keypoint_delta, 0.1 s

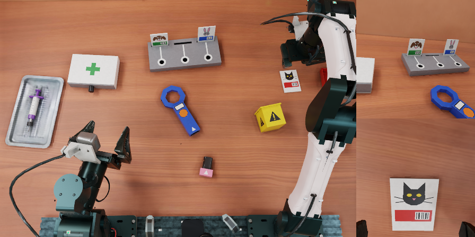R 348 823 449, 3 100 2, 99 -3 10, 71. L -177 718 213, 25 8 97, 95 -21 -23, 96. Camera 897, -1 95 32, 100 1 0

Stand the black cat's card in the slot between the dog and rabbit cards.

R503500497491498496500502497 L500500500
